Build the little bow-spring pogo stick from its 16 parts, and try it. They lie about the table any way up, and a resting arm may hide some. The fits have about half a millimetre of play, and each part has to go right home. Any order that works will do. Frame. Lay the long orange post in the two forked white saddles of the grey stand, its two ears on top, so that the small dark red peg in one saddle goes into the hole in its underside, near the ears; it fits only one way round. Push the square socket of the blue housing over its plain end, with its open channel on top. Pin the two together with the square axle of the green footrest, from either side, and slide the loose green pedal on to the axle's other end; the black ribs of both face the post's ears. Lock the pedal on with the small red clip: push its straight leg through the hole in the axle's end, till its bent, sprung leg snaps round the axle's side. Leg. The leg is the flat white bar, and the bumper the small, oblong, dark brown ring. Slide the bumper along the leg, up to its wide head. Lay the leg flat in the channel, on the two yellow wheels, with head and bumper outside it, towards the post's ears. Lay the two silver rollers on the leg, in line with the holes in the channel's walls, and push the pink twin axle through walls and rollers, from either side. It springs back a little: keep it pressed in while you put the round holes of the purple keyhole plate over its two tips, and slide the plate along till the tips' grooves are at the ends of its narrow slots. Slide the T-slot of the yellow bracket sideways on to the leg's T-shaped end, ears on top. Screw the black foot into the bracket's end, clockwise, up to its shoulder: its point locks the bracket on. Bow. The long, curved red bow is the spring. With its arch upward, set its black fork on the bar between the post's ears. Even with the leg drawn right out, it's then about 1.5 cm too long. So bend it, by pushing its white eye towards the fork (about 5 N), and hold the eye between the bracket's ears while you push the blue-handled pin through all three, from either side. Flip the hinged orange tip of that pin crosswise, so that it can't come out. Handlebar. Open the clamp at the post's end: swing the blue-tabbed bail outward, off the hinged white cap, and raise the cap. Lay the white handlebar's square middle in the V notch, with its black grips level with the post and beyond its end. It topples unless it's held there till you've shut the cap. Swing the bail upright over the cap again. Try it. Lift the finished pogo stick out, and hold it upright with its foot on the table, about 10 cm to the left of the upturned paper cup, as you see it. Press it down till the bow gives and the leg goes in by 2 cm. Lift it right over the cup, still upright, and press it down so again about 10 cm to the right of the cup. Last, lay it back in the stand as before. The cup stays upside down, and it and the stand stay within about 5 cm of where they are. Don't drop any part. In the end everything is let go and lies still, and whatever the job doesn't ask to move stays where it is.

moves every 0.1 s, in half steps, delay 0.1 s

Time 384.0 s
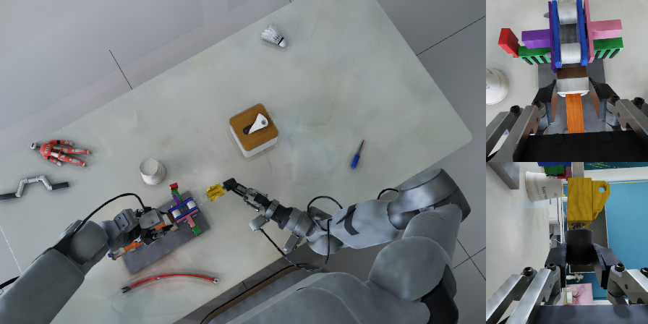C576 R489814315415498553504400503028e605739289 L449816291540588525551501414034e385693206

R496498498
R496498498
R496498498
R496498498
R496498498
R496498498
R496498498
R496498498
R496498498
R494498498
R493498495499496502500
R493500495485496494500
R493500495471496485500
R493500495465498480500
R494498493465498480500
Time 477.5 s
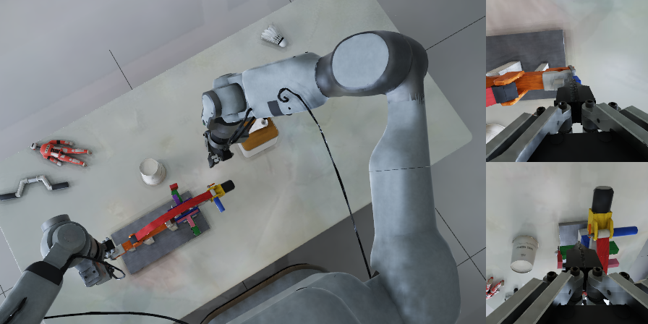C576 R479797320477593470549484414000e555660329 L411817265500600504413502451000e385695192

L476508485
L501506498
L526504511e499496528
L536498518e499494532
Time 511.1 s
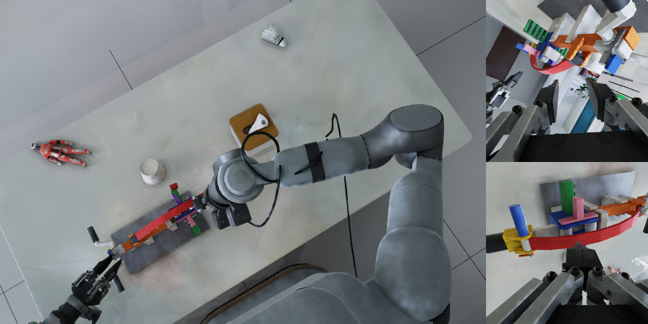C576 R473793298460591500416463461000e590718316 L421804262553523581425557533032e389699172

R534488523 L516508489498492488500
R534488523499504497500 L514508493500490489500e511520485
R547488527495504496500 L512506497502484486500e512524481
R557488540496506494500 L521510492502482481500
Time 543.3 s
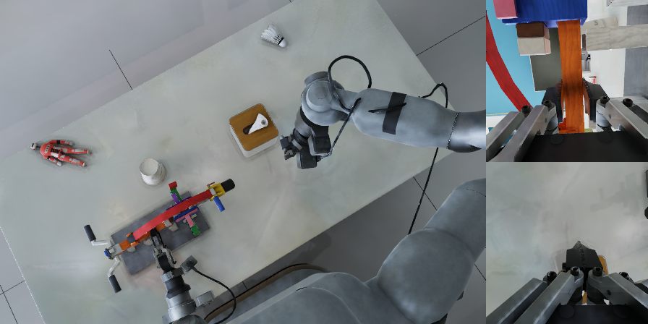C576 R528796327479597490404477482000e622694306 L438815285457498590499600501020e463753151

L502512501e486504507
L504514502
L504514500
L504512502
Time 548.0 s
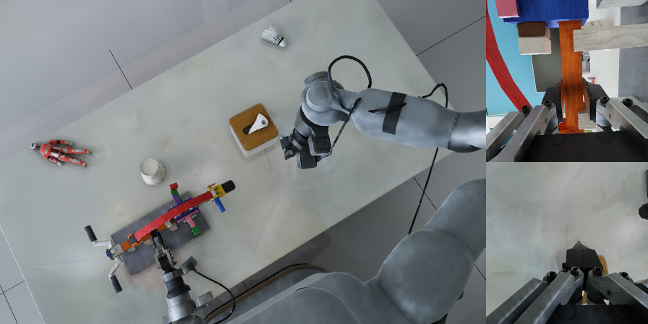C576 R528796327479597490404477482000e622694306 L438816285458497591498600503020e460753153

L504510502
L504510502
L502510501
L502510501
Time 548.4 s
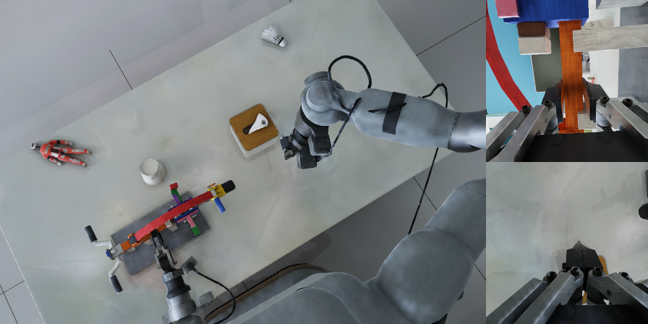C576 R528796327479597490404477482000e622694306 L438817285458497591498600503020e459753153

L502510501
L502510501
L502510501
L502510501
L502510501
L502510501
L502510501
L502506501
L502504501
L501506503
L501508503
L502508501
L502510501
L501512503
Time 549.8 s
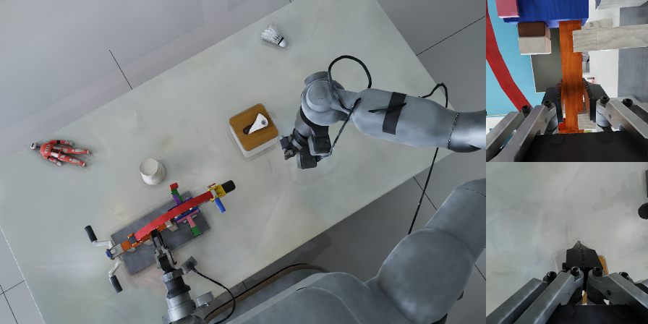C576 R528796327479597490404477482000e622694306 L438817285458497591498600503020e459753153

L501514503
L501516503
L502518501
L502518501
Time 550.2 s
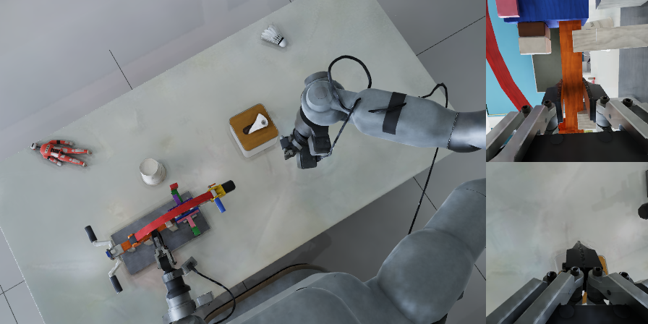C576 R528796327479597490404477482000e622694306 L438817285458496591498600504020e459754154

L501520503495500496490
L501522503495500496490
L501524503495500496490
L499524502494500498490
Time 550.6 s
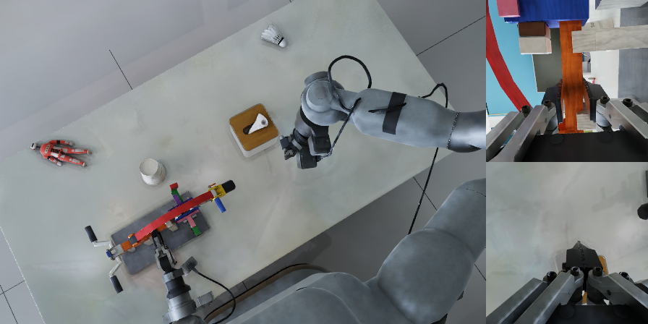C576 R528796327479597490404477482000e622694306 L438817285458495591498600504020e459754154

L500522500494500498490
L500522500494500498490
L500522500493500497490
L500522500493500495490
L500522500495500496490
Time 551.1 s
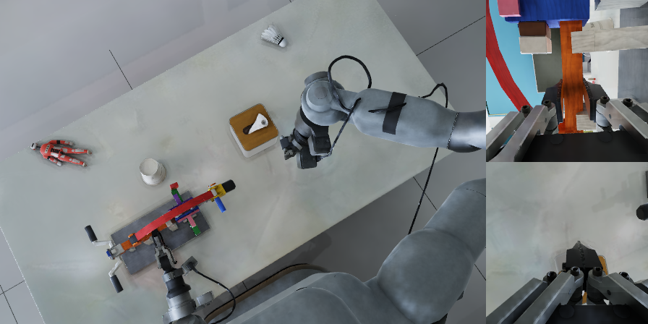C576 R528796327479597490404477482000e622694306 L438819286458499591500600501020e459754154

L501504498
hold
hold
hold
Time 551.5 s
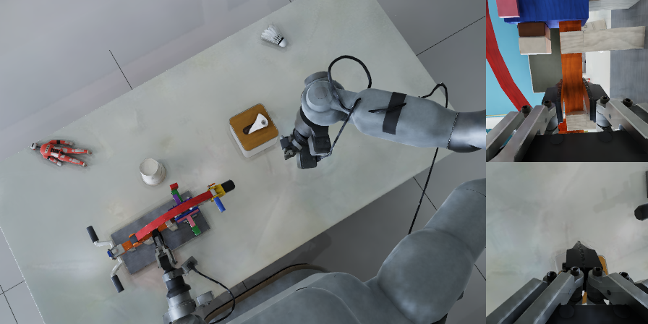C576 R528796327479597490404477482000e622694306 L438820286458498591500600502020e459754155

hold
L501504498
hold
L500504500
L500502500498500499515
L500500500498500499515
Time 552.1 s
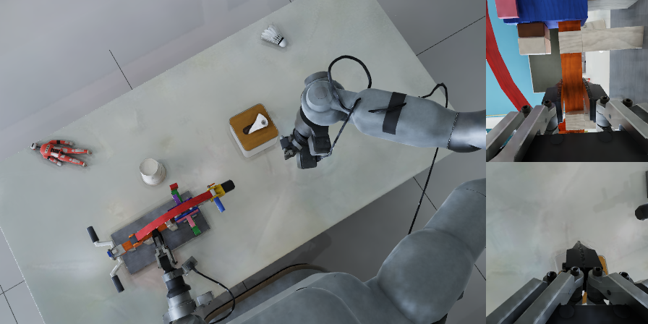C576 R528796327479597490404477482000e622694306 L438820286458498591500600502021e459754155

L500500500500500500513
L500506496497500501505
L500508496
L502506496
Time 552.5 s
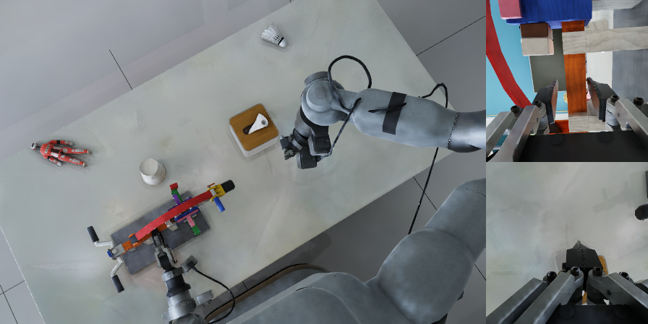C576 R528796327479597490404477482000e622694306 L438819286458498591499600502034e459754155

L500506496
L500508496
L502506496
L502506496
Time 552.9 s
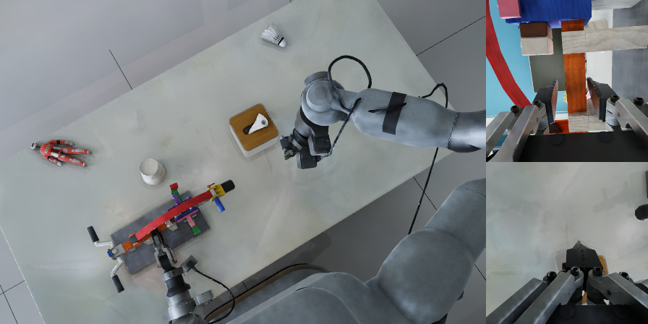C576 R528796327479597490404477482000e622694306 L438819286458498591499600502034e459754155

L502504496
L502504496
L502506496
L502506496
L502506496
L502506496
L502506496
L502506496
L501504498
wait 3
R500500500500500500540 L507502483
R500500500500500500540 L514500467
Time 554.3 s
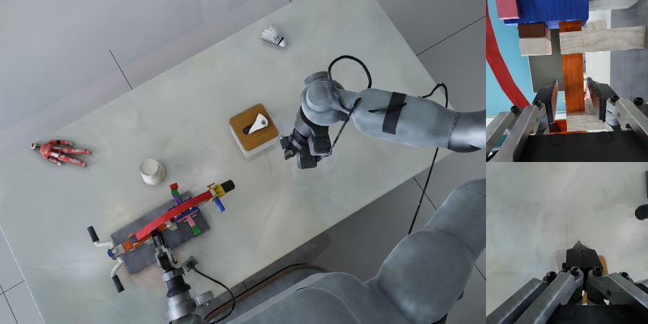C576 R528796327479597490404477482008e622694306 L438820285458499591499600501034e459753153

R500500500500500500540 L521500452
R500500500500500500532 L522500449
R500500500500500500520 L514490447500512500500
R500500500500500500510 L505480452500520500500
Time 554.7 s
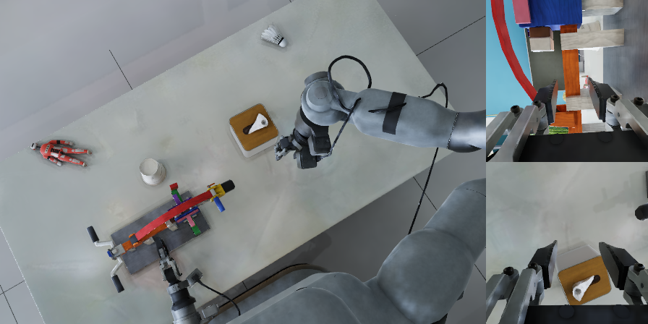C576 R528796327479597490404477482057e622694306 L443819275461499592500600501034e458750148

L496482470500514500500
L498478484503516499500
L494472489503522499500
L485476485499520502500
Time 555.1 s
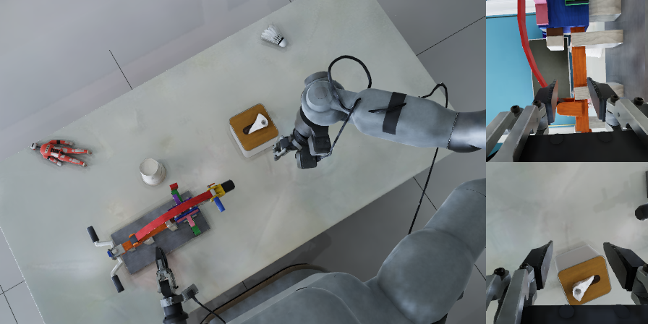C576 R528796327479597490404477482059e622694306 L442815269474499597500600502034e450744143

L494484493499512502500
L498488495500510500527
L498486495501510498527
Re498488504 L494486493502510501518
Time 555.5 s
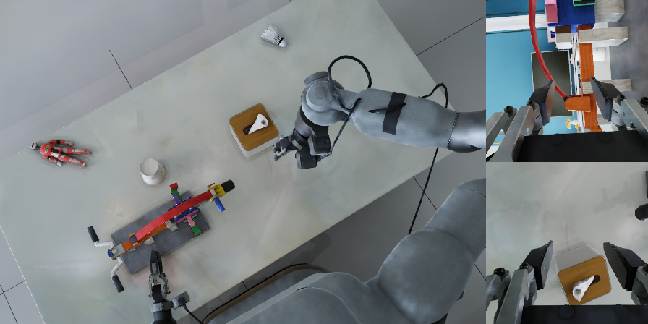C576 R528796327479597490404477482059e622693306 L441813268483499598500600501056e443740140

Re498488504 L496486494502512501505
L494488493500512500500
L492484494500510500500
L496488500502506501500
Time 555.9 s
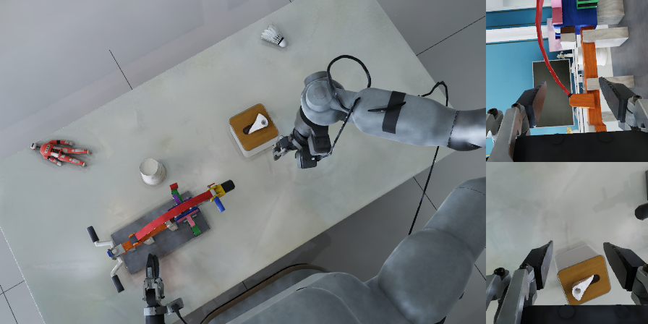C576 R528796327479597490404477482059e622692306 L440811266491499600500600501060e438737140

L499494502
hold
hold
hold
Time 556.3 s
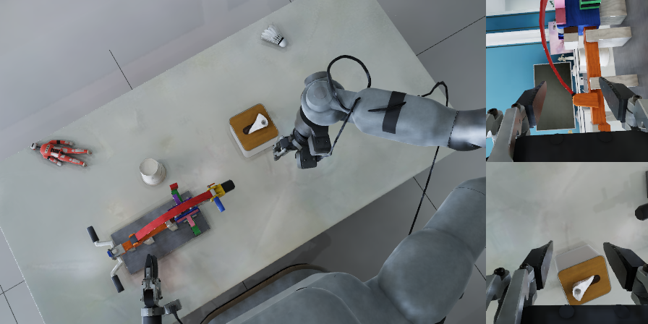C576 R528796327479597490404477482059e622692306 L440810266492499600500600501060e437736140

hold
hold
hold
hold
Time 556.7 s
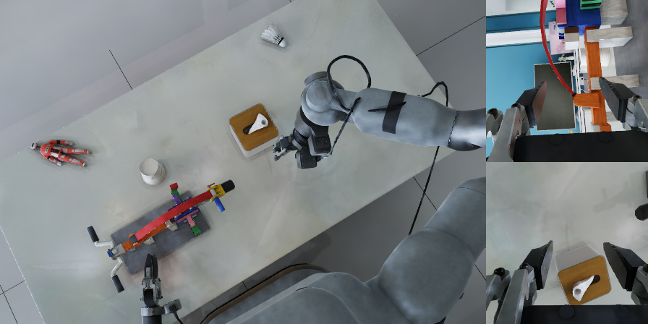C576 R528796327479597490404477482059e622692306 L440810266492498600500600502060e437737140

hold
hold
hold
hold
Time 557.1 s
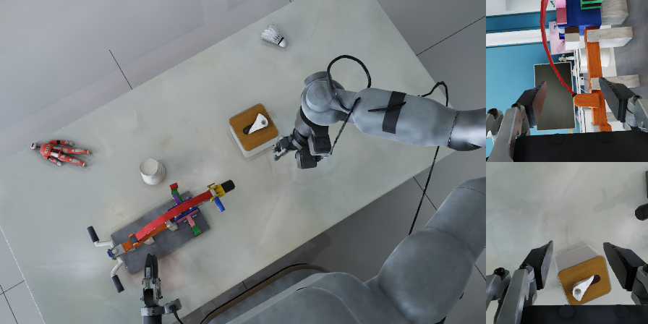C576 R528796327479597490404477482059e622692306 L440810266492498600500600502060e437737140

hold
hold
hold
